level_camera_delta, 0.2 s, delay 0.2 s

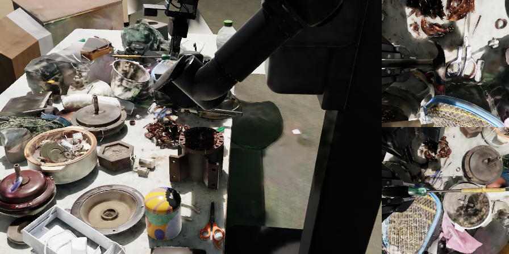R -60 539 1404, -17 98 -4, -21 0 98, 22. L 16 683 1285, 2 93 37, 23 -36 90, 18. Camera 741, 0 51 86, 100 0 0

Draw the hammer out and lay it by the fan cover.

R500500500500500500478 L493476502496502501482
